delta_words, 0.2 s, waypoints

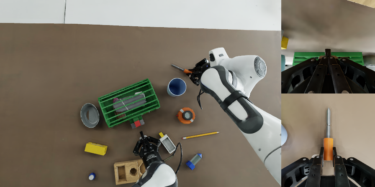R 263 859 238, -39 90 18, 44 1 90, 19. L 25 847 -57, -29 65 71, -93 0 -38, 0. Camera 875, 2 99 15, 100 -2 0

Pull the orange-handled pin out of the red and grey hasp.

R up 1 tipaway 0 close 19 L right 0 tipaway 0
